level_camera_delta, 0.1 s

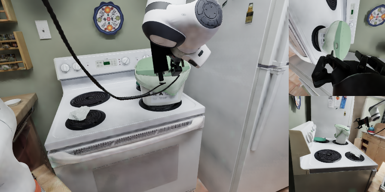R 99 141 673, -12 46 88, -6 -89 46, 87. Camera 396, -2 40 92, 100 6 0

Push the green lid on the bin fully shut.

R501501500
